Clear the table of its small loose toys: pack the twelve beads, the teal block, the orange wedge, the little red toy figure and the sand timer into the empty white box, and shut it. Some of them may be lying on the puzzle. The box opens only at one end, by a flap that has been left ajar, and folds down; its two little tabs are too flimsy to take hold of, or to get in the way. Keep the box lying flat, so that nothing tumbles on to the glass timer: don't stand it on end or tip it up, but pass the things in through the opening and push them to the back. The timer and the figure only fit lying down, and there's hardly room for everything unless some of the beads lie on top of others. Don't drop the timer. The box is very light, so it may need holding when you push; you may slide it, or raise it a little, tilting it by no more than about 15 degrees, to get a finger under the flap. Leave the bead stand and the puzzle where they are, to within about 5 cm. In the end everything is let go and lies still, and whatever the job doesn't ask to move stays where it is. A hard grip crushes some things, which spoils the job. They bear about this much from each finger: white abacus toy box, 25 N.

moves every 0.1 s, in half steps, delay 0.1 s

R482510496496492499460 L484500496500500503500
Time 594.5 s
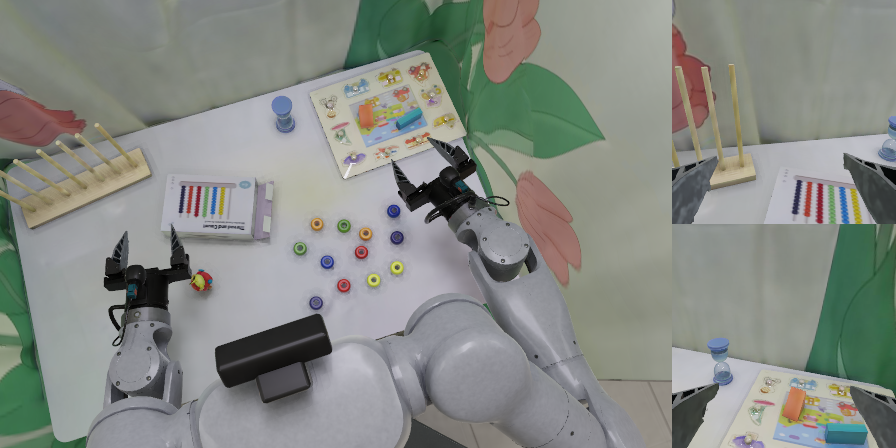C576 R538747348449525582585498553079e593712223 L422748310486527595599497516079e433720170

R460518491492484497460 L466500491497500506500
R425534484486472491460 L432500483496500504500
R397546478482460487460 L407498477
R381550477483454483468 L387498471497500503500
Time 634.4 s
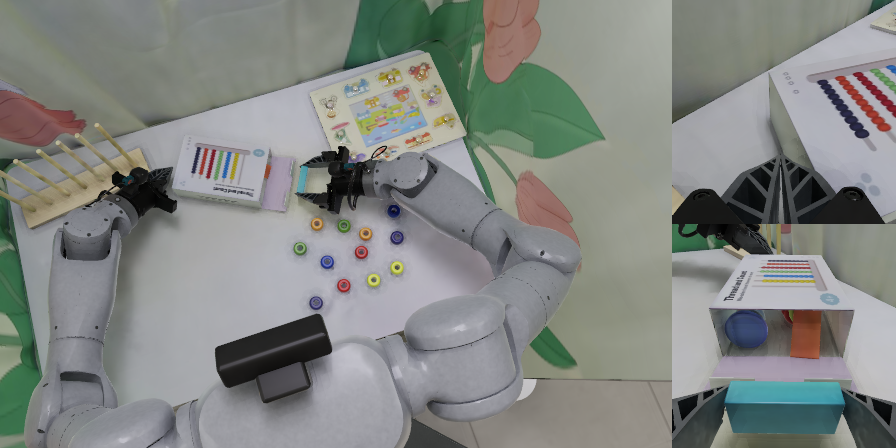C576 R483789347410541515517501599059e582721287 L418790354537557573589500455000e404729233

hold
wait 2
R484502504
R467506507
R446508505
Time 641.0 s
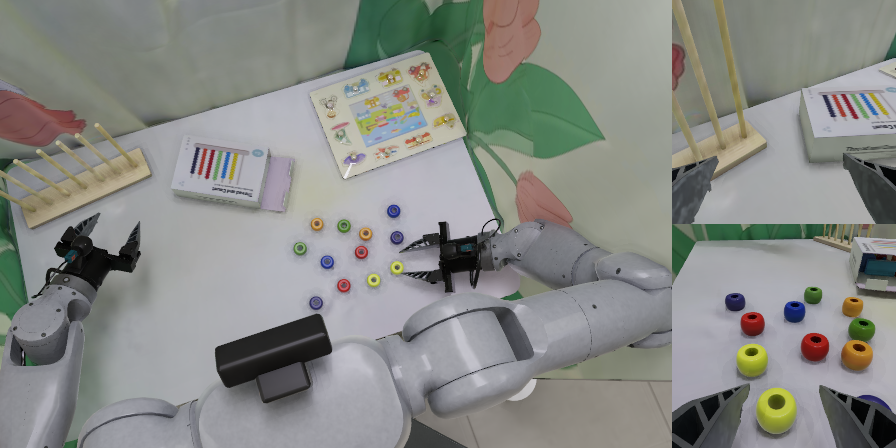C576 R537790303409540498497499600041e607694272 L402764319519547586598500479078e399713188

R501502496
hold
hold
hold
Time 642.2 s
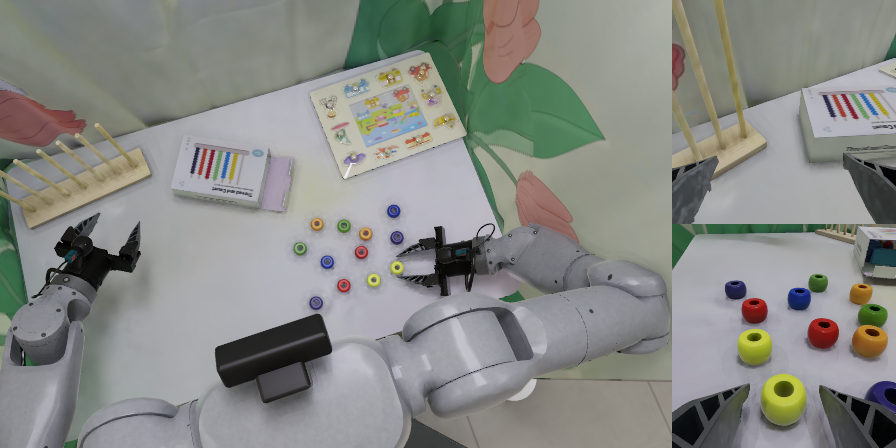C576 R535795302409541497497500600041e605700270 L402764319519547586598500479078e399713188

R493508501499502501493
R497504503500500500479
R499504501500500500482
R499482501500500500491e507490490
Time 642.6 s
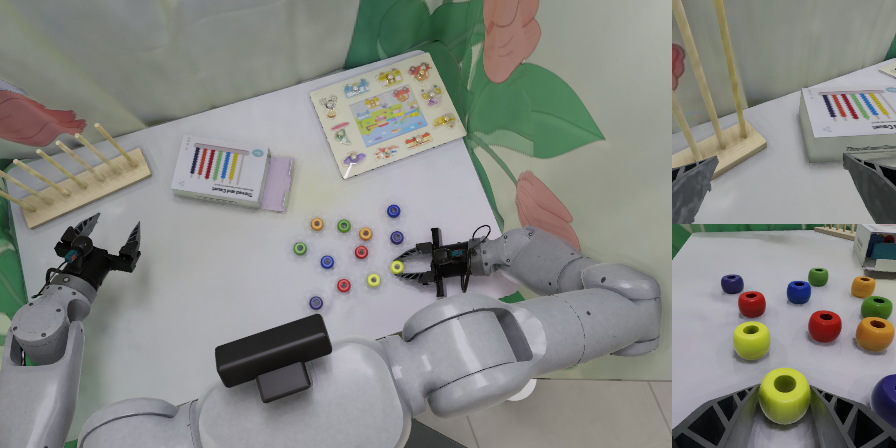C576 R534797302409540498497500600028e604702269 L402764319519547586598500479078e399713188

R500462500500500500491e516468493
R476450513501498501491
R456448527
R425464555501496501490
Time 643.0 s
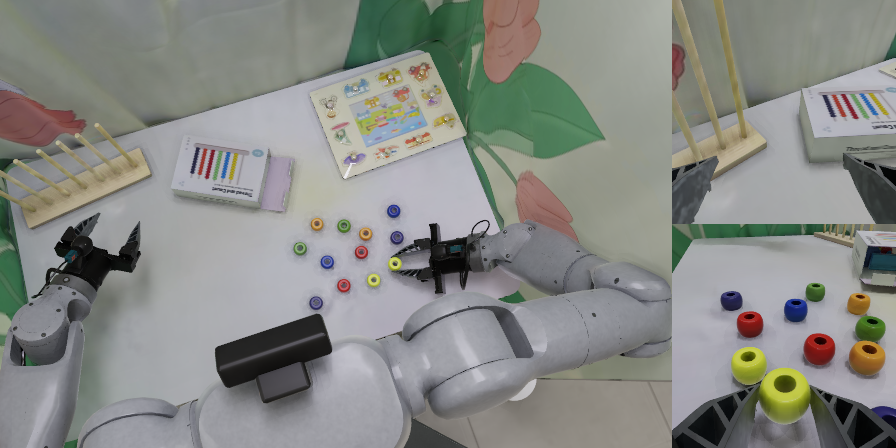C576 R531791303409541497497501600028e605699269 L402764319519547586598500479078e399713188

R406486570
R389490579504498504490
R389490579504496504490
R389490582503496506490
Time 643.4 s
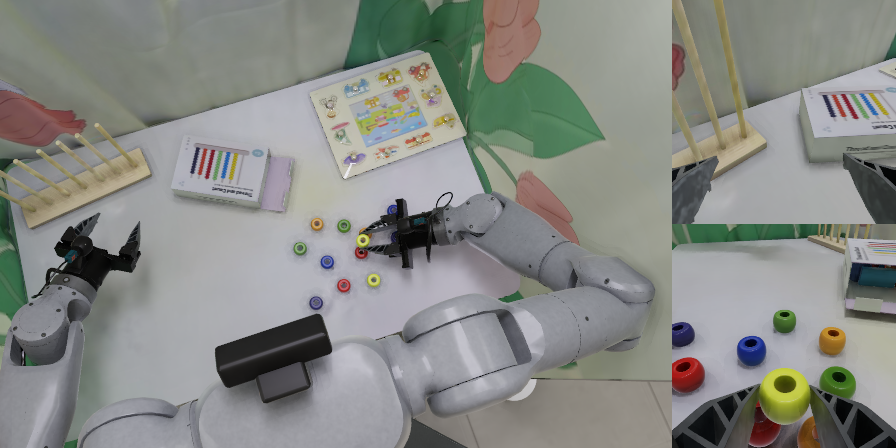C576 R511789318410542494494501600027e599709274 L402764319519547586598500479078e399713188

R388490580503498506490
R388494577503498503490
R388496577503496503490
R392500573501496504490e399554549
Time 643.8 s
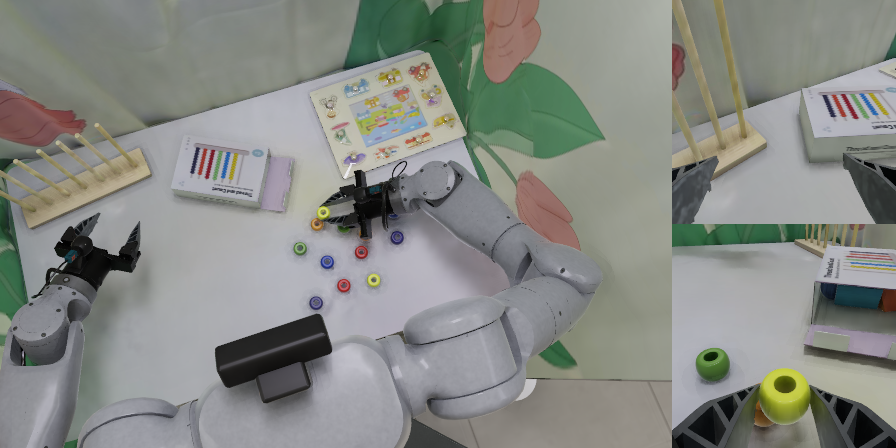C576 R491790333410542492491501600027e584722282 L402764319519547586598500479078e399713188

R397504569e395544551
R421502554
R445498535503498503490
R474500517
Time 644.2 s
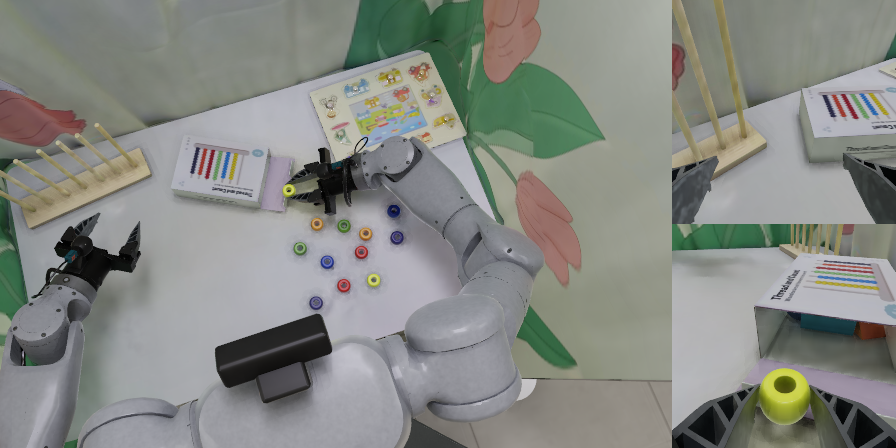C576 R476791343409541491490500600027e569728289 L402764319519547586598500479078e399713188

R489496506
hold
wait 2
R482504499
R466508497
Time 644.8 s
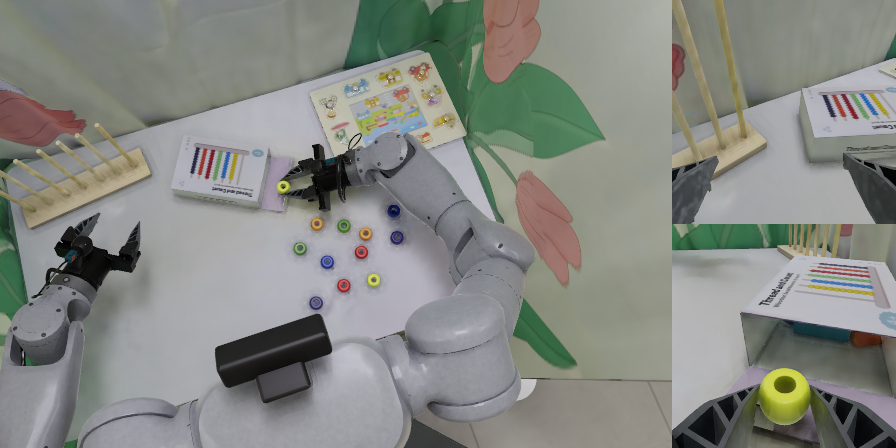C576 R474791344409541491490500600027e566728291 L402764319519547586598500479078e399713188

R449510494
R443512494
R445512493
R449510494
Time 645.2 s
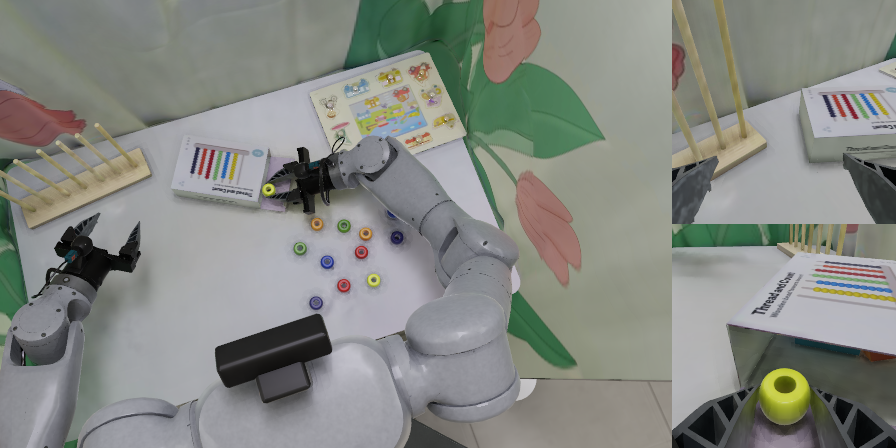C576 R464794342409541491490499599027e560730292 L402764319519547586598500479078e399713188

R460512497
R467512498
R480508500499500501514
R489502500499498501509
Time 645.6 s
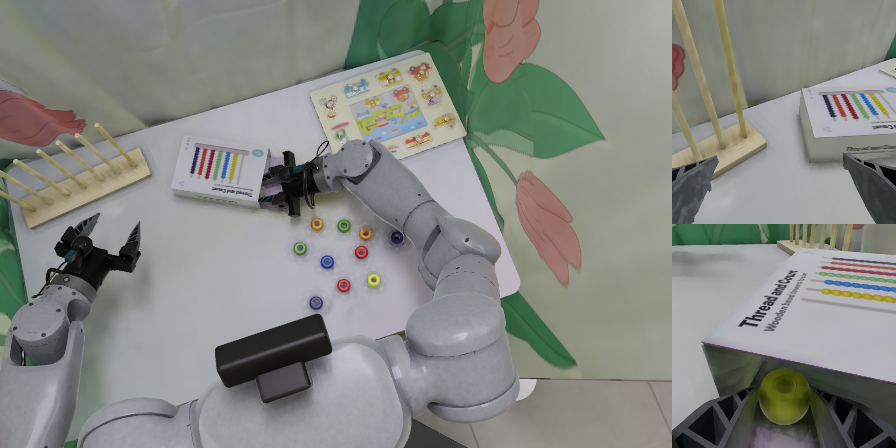C576 R458797342409541491490500599030e554731293 L402764319519547586598500479078e399713188

R494500500
hold
hold
hold
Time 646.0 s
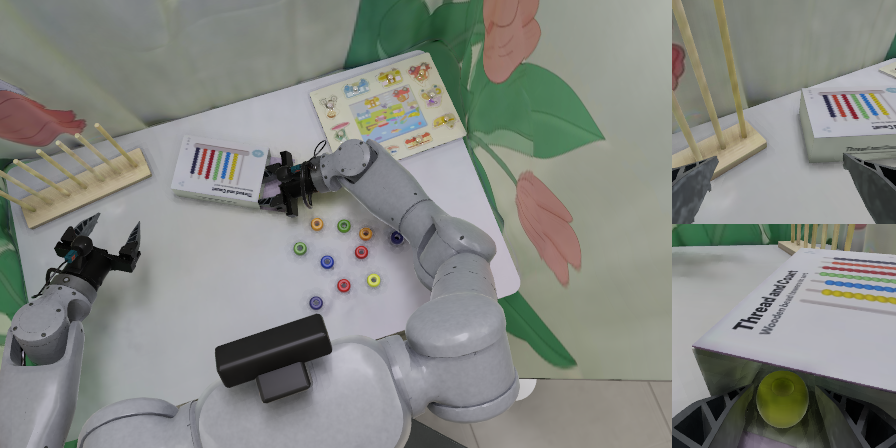C576 R458797342409540490489500599036e554731293 L402764319519547586598500479078e399713188

hold
R516496501
R534490503
R561486507
R576482509
R596476503501504499500
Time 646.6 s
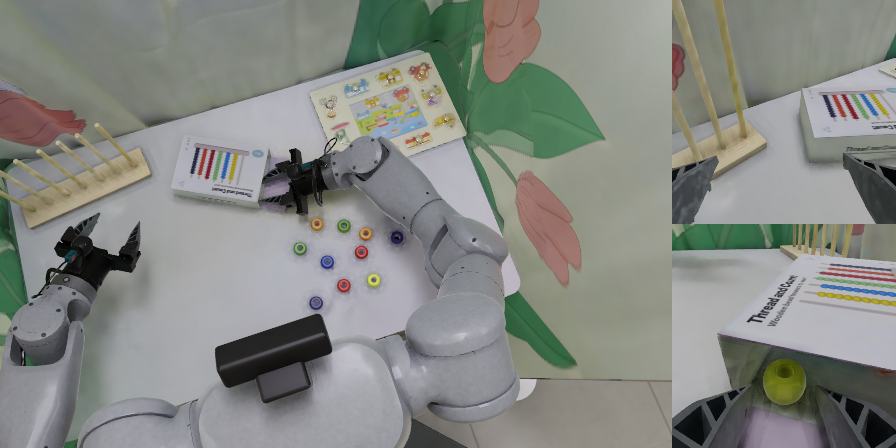C576 R467793343409540489488500599036e562729291 L402764319519547586598500479078e399713188

R609470496
R610484461500502497506
R601498431500504497506
R595508408
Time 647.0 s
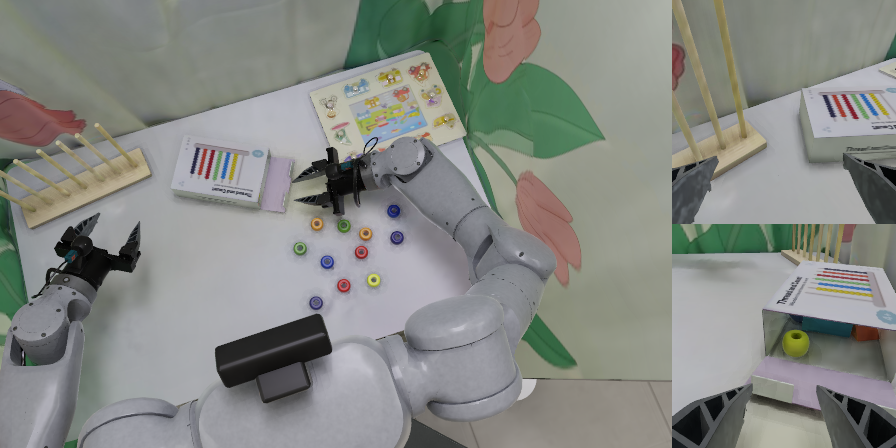C576 R484788339408539492491499600039e577725285 L402764319519547586598500479078e399713188

R594510404499504496500
R592508406499506496500e582450430
R592508400e572444437
R591510401497504497500
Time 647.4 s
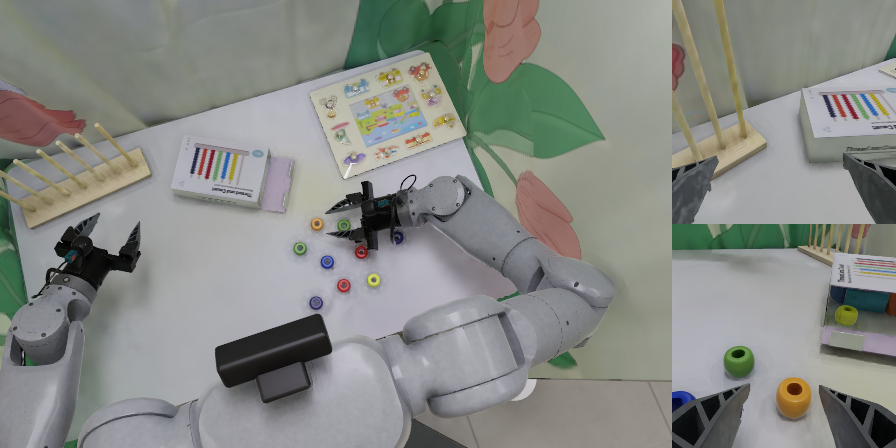C576 R501788321408540495494498600041e594717272 L402764319519547586598500479078e399713188

R591510401497504497500
R588508404
R582508410496502496500
R561508434
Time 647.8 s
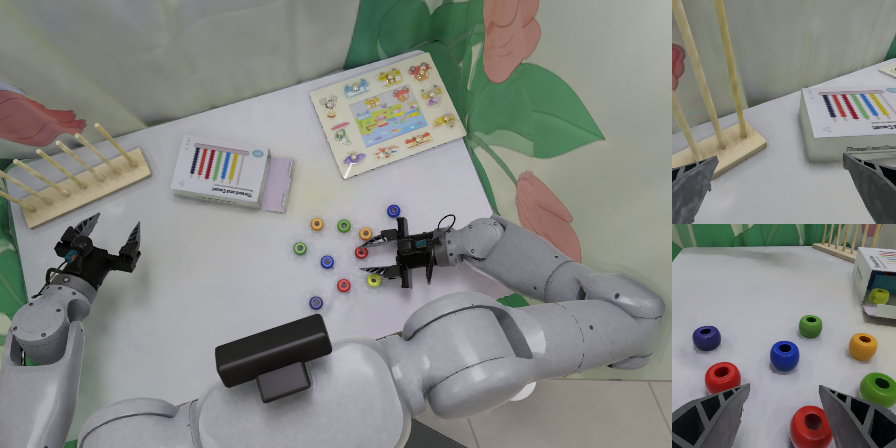C576 R520789301408540499498498600041e605703265 L402764319519547586598500479078e399713188

R541506451
R520500477
R509500492
hold
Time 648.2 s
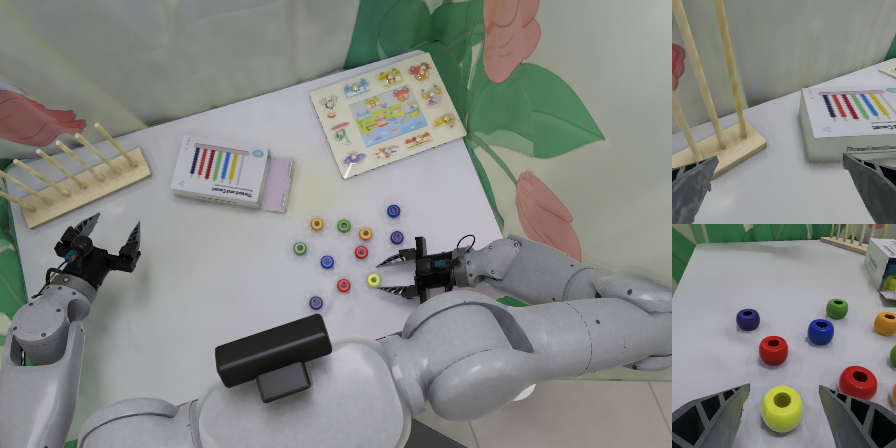C576 R525790295409541498498500600041e607698264 L402764319519547586598500479078e399713188

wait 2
R492514500
R484530499
R482536501
R483534503
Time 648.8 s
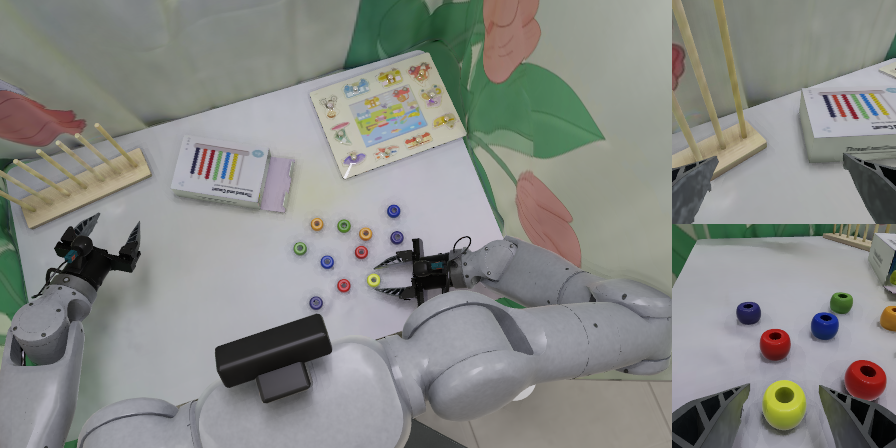C576 R523794295409541497497500600041e606702263 L402764319519547586598500479078e399713188

R489520503500502500493
R493508501500502500493
R499506501500502500479
R499506501500502500482
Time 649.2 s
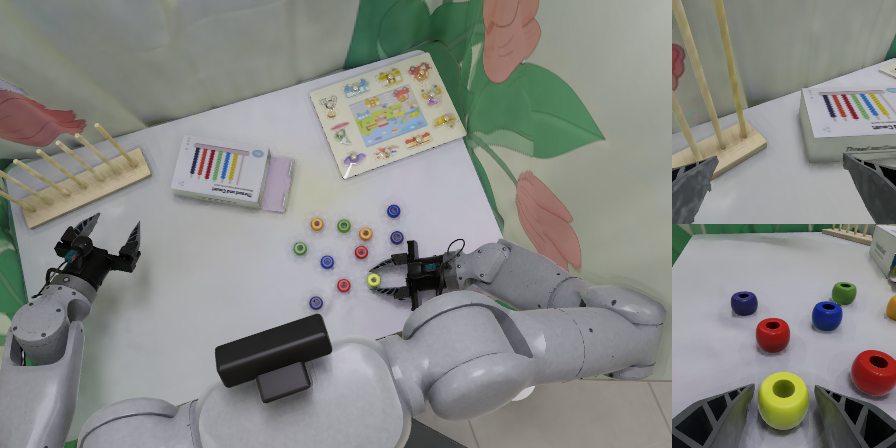C576 R522797295409541498498500600028e604705262 L402764319519547586598500479078e399713188

R500482500500500500490
R501460499500500500491
R477448525500498503491
R453450549500496503490
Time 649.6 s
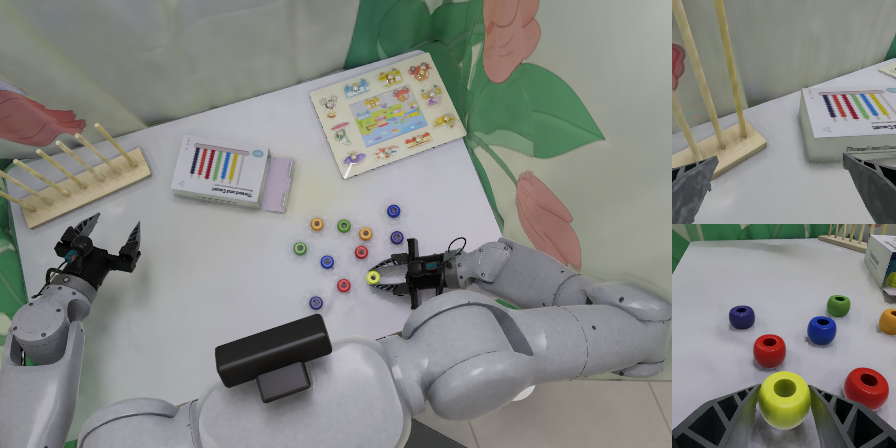C576 R520791296409540498498501600027e604704263 L402764319519547586598500479078e399713188

R425466580501496507490
R409484596501496510490
R398488607503498511490
R395488607503498511490
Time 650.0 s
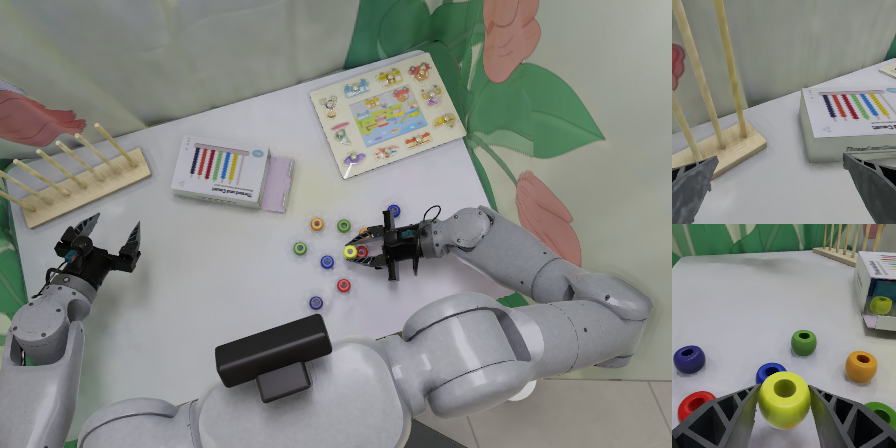C576 R504788313407537494495502600027e597714268 L402764319519547586598500479078e399713188

R396490606503498511490e405586549
R398492604503496511490e394574558
R399494603501498513490
R401500599501498510490
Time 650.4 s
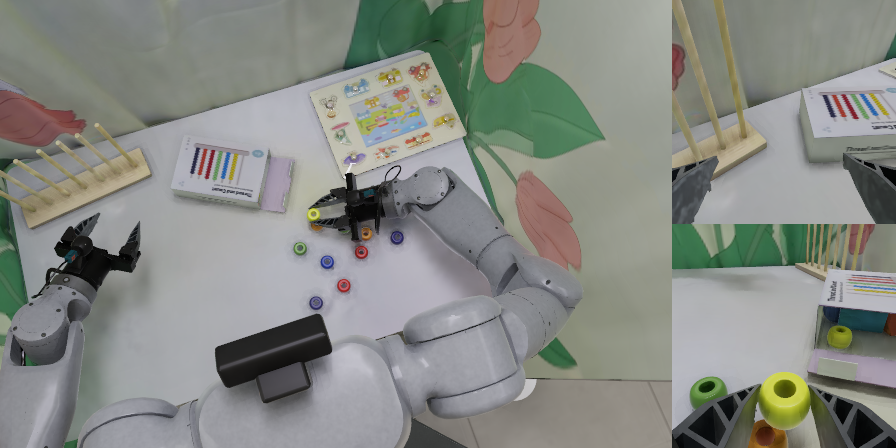C576 R486788333405531492492501600027e579728279 L402764319519547586598500479078e399713188

R425504572501498507490
R446500551500498506490
R473502524
R487498510
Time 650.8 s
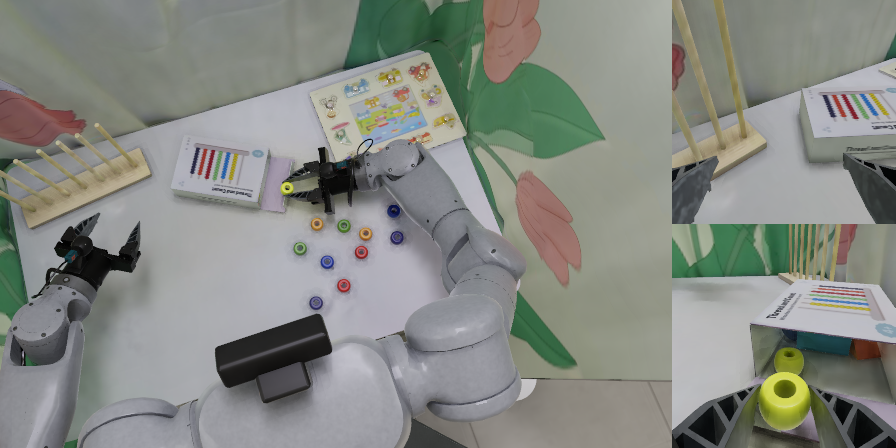C576 R476789343404528491491500600027e564731288 L402764319519547586598500479078e399713188

hold
hold
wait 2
R475500497
R452502494
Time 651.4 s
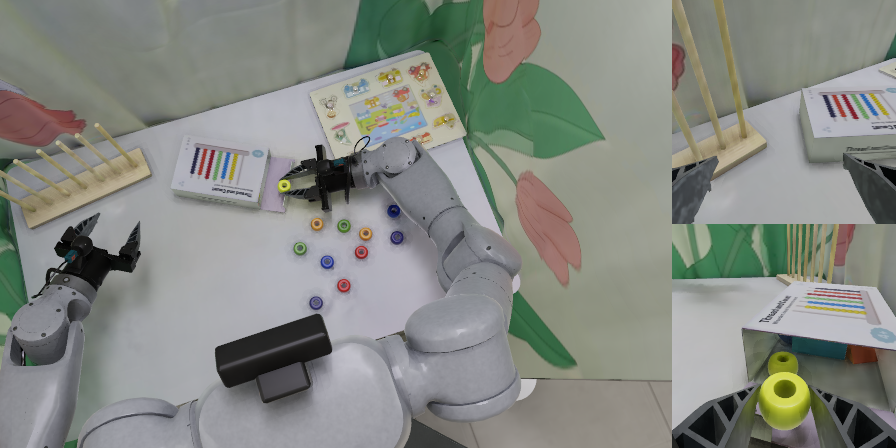C576 R474789344404528491491500600027e561732289 L402764319519547586598500479078e399713188

R434502493
R428502493
R439504493
R452506494
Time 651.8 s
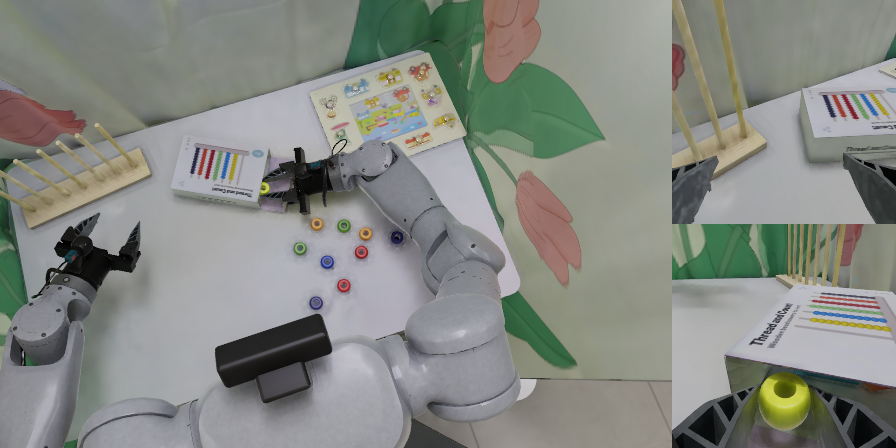C576 R461790342404527491490500600027e555733290 L402764319519547586598500479078e399713188

R473504499500500500514
R486500500501500501509
hold
hold
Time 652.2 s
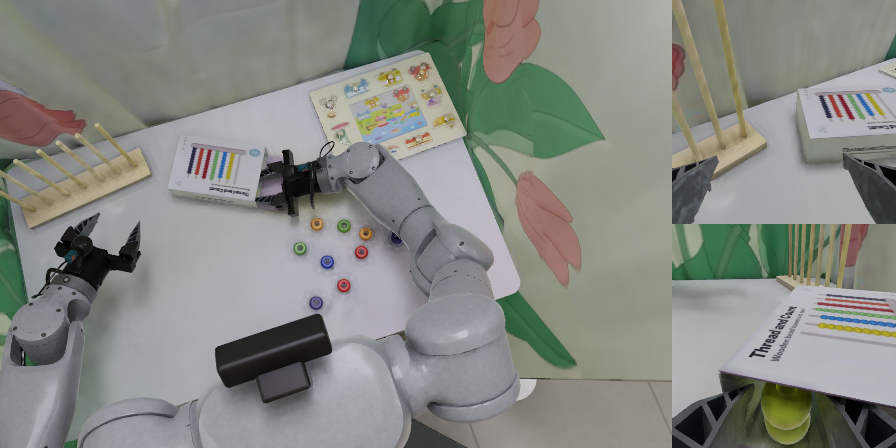C576 R457791342404527491490500600036e552733291 L402764319519547586598500479078e399713188

hold
hold
R518498501
R537498503
R566498507499502496500
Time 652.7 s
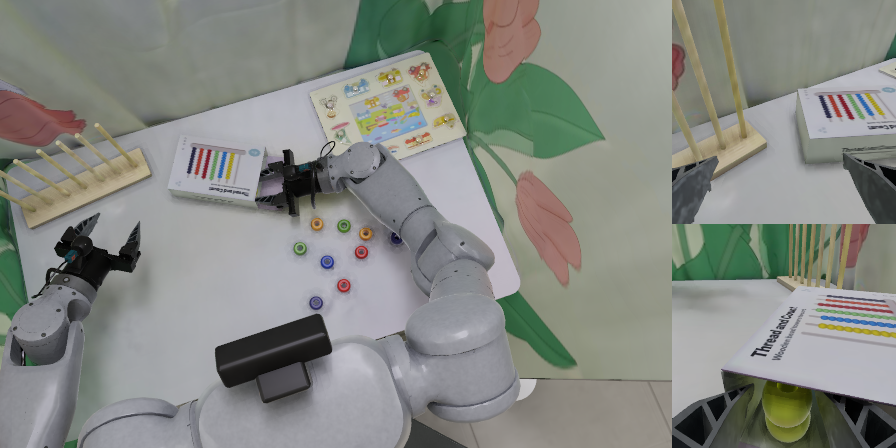C576 R460790342404527490490499599036e555732290 L402764319519547586598500479078e399713188

R583498510500502492500
R603496493501502482500
R615492476501502473500
R603498434501502482507
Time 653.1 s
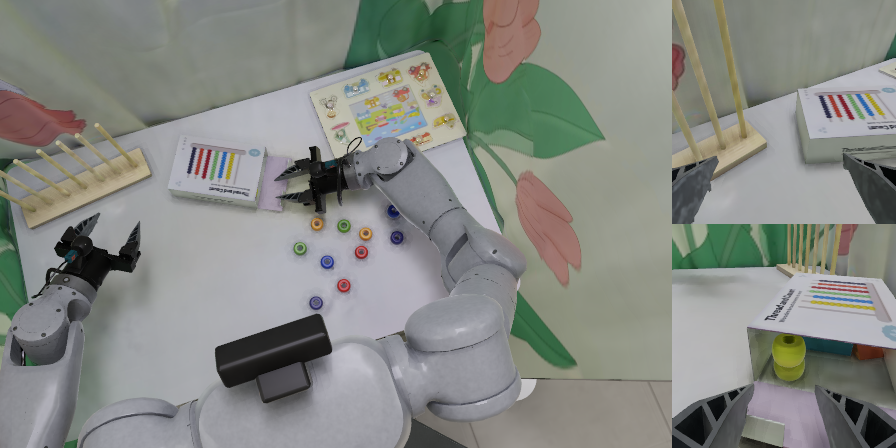C576 R478788341408538492491500600036e570729285 L402764319519547586598500479078e399713188

R584504403501502493507
R574514379497502497500
R574510381
R575510380497502497500
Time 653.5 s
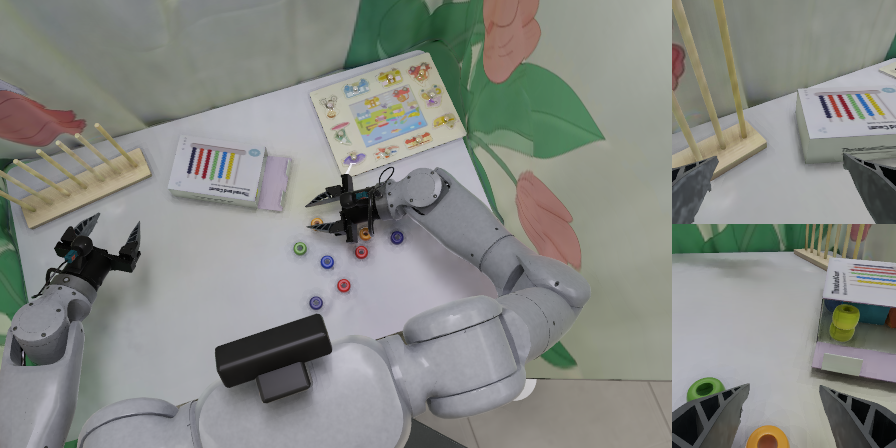C576 R492788321408539495494499600042e589722272 L402764319519547586598500479078e399713188

R574510381497504497500e568440429
R570510383e558438439
R564510388497502497500
R550508414
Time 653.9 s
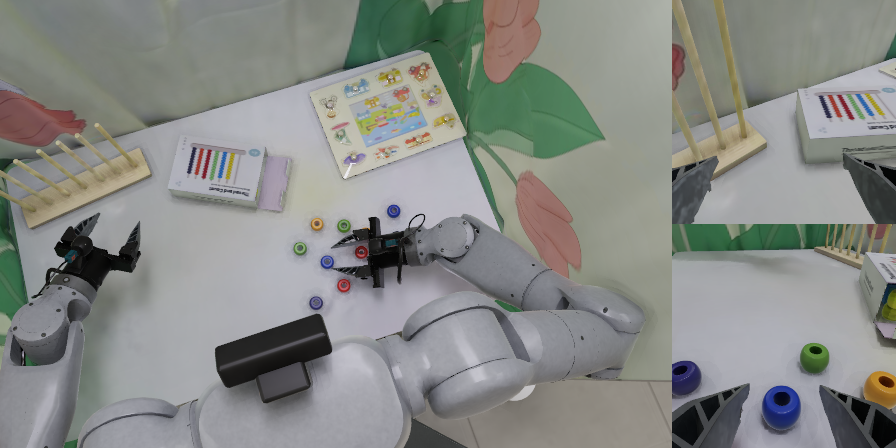C576 R505789300408539498497498600042e601711261 L402764319519547586598500479078e399713188

R537506438
R518502470
R509504489
hold
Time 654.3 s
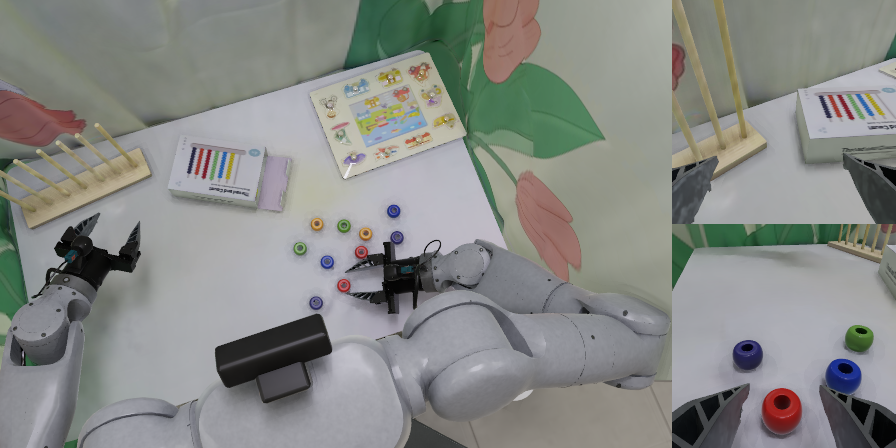C576 R509790292409540497497500600042e604706258 L402764319519547586598500479078e399713188

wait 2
R494516500499502499500
R489532500
R483534500
R483532503
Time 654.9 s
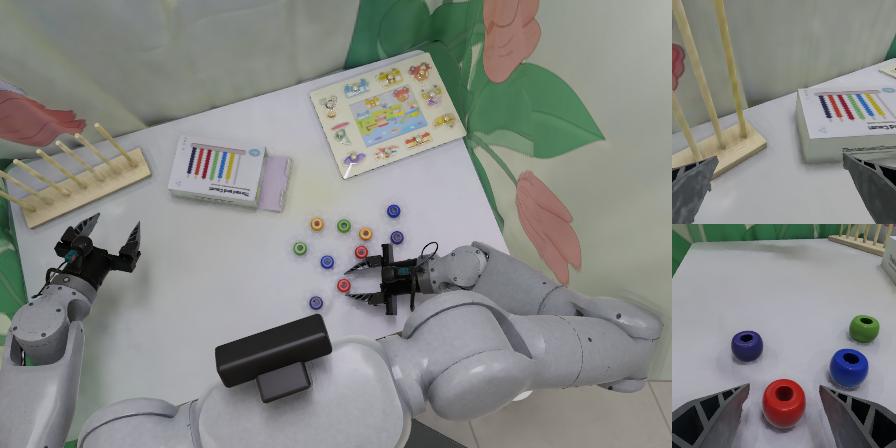C576 R508795292409541497497500600042e602709257 L402764319519547586598500479078e399713188

R487520501500500500492
R493508501500500500492
R499504501500500500479
R501506499500500500482
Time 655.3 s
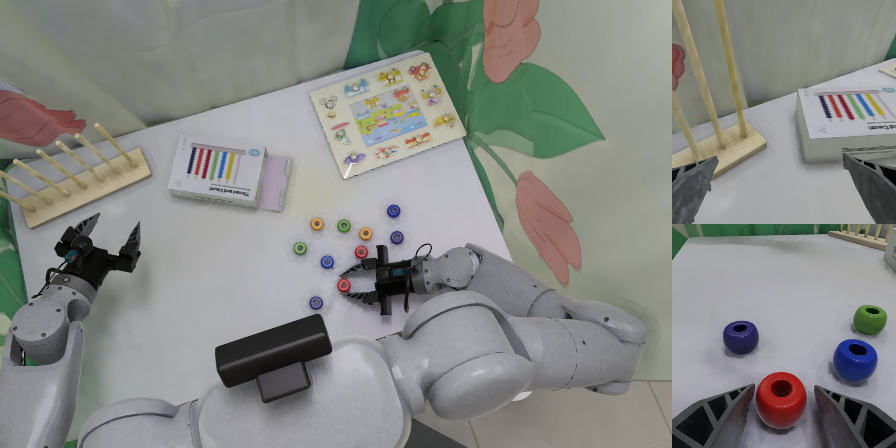C576 R506797293409541498497500600028e601712257 L402764319519547586598500479078e399713188

R500484497500500500491
R500464497500500500491
R484448524500498500491
R470448547
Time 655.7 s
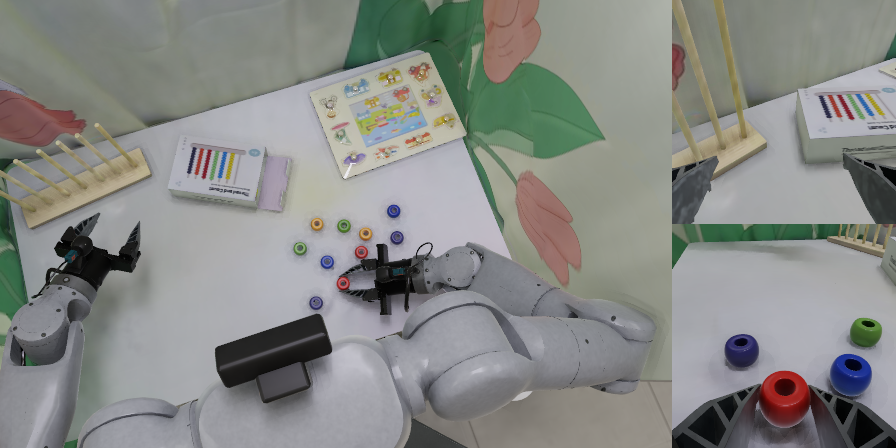C576 R506793293409541497497500600027e601711258 L402764319519547586598500479078e399713188

R449464582501496501490
R436488600
R426494616503498503490
R423492616504496504490
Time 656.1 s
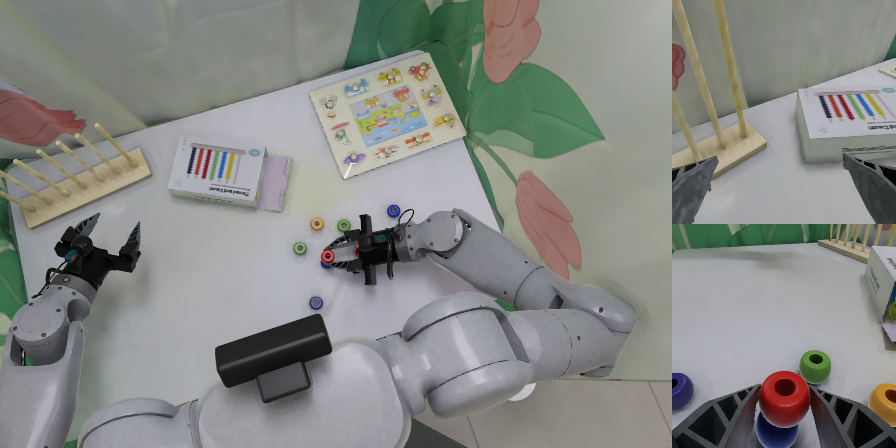C576 R495789311410542494494502600027e594718266 L402764319519547586598500479078e399713188

R422494617504496504490
R422496614
R426502607501498501490
R430506600501496501490
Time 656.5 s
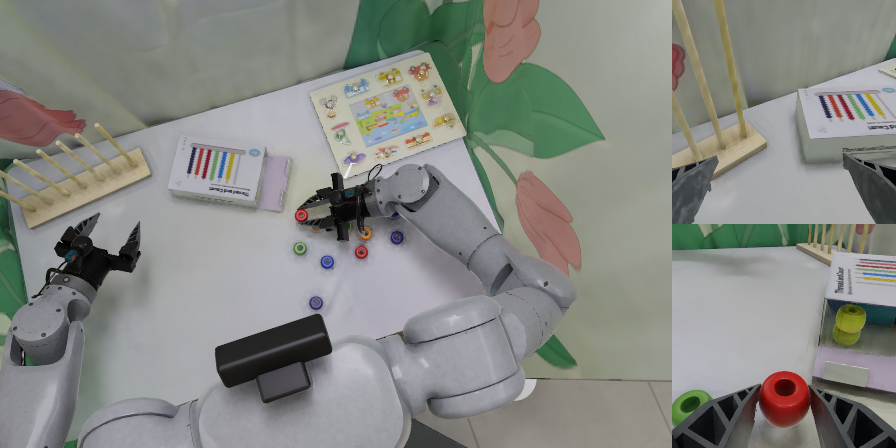C576 R481790332410542492491500600027e578728279 L402764319519547586598500479078e399713188

R446506576
R460502554
R479502524
R490498507
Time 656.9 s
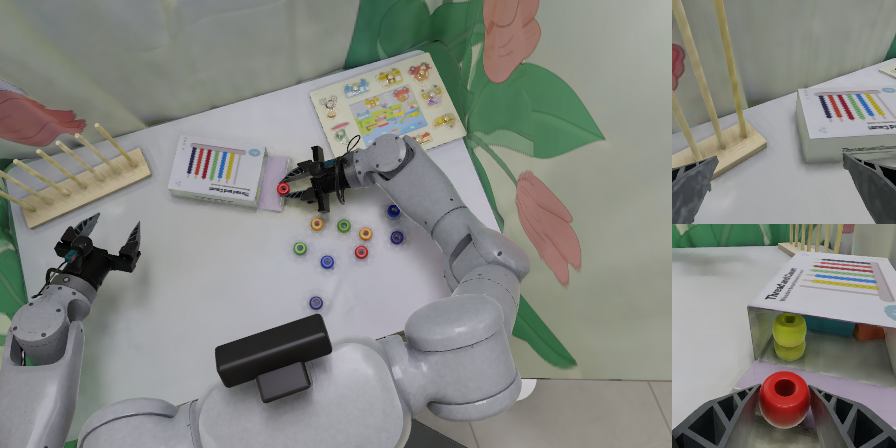C576 R473791344409541491490500600027e565731288 L402764319519547586598500479078e399713188

hold
hold
hold
R484504499
R467506496
